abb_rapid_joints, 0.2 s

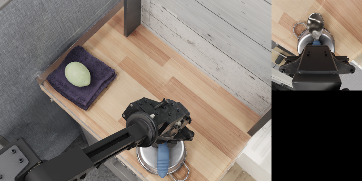R joints -6 5 36 1 50 -47, 260 -29 46, 1 0 -100, 63 -78 1, 20. Camera 88 -114 763, 28 25 -93, 67 -75 0
MoveAbsJ [-6.0,4.8,35.6,0.8,50.4,-46.6], vmax, fine, tool0;
g_MoveTo 19.8;

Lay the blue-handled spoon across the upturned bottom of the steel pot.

MoveAbsJ [-5.4,4.8,35.6,0.5,50.6,-45.7], vmax, fine, tool0;
g_MoveTo 0.0;
